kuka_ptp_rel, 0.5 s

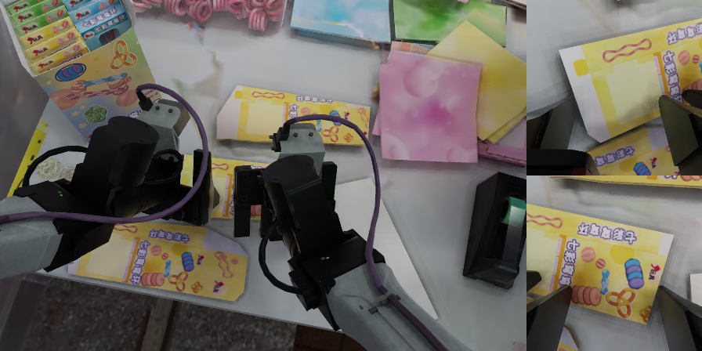R joints 42 119 73 4 5 20, 387 39 28, 61 43 -67, 41 -89 -20, 87. L joints -19 97 45 7 1 -20, 371 166 30, 66 -24 -71, -8 -96 25, 87. Camera 157 -16 697, 37 11 -92, 28 -96 0

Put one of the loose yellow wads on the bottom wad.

R: PTP_REL {A1 -5.01, A2 -4.88, A3 4.43, A4 -9.63, A5 -4.94, A6 -3.84}
L: PTP_REL {A1 -3.79, A2 -0.01, A3 13.18, A4 -13.91, A5 -3.23, A6 -3.76}
